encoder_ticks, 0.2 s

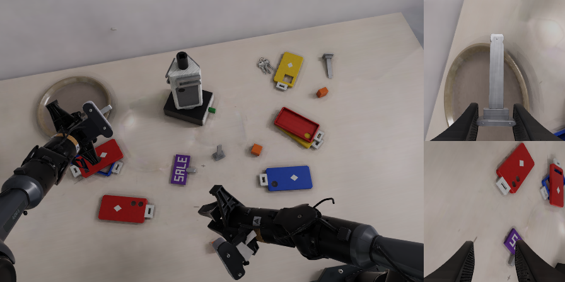R joints 42 88 -35 -71 -9 1, 210 -2 118, 34 63 -70, 71 32 63, 34. L joints -7 117 -64 35 -3 32, 501 244 91, 72 -9 -68, -67 -31 -67, 29. Camera 116 11 764, 37 -8 -92, -21 -98 0
2526,3047,1654,1236,1948,2061,34,1963,3375,1319,2442,2019,2412,29

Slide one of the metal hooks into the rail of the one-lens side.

2472,3039,1671,1238,1866,2103,33,1946,3349,1384,2606,1931,2282,0
